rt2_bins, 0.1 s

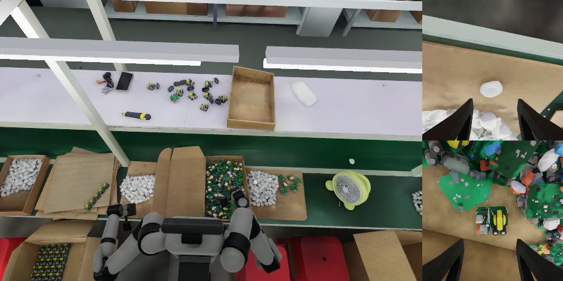R 301 -229 53, 8 -18 -98, 90 44 -1, 52. L 214 425 42, 26 7 -96, -21 98 1, 45. Camera -132 -46 1450, 52 0 -85, 3 -100 2

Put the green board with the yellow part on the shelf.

0 128 128 125 128 128 127 108 128 128 127 128 128 128 127
